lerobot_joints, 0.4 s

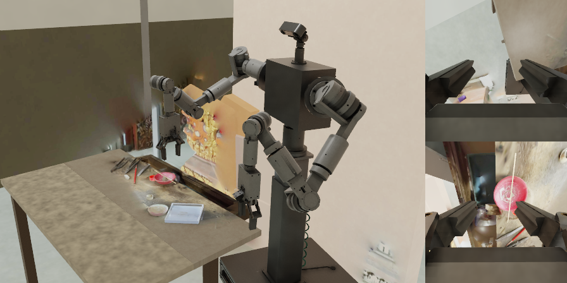R joints 159 -89 -95 -65 16 130 -79, 494 -177 116, 0 -1 -100, 95 32 -1, 65. L joints 50 69 -84 -111 -49 138 -50, 395 466 103, 0 -3 -100, 0 -100 3, 74. Camera 941 1613 861, -32 -88 -34, -94 34 0
{"right_j1.pos": 158.7, "right_j2.pos": -88.8, "right_j3.pos": -94.8, "right_j4.pos": -64.7, "right_j5.pos": 16.4, "right_j6.pos": 129.6, "right_j7.pos": -79.1, "right_grip.pos": 88, "left_j1.pos": 50.1, "left_j2.pos": 68.5, "left_j3.pos": -83.7, "left_j4.pos": -111.0, "left_j5.pos": -49.2, "left_j6.pos": 138.0, "left_j7.pos": -50.3, "left_grip.pos": 100}

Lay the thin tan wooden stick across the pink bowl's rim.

{"right_j1.pos": 156.6, "right_j2.pos": -88.2, "right_j3.pos": -94.2, "right_j4.pos": -71.7, "right_j5.pos": 17.3, "right_j6.pos": 134.3, "right_j7.pos": -78.1, "right_grip.pos": 100, "left_j1.pos": 49.8, "left_j2.pos": 68.3, "left_j3.pos": -83.8, "left_j4.pos": -110.9, "left_j5.pos": -49.3, "left_j6.pos": 138.1, "left_j7.pos": -50.3, "left_grip.pos": 100}
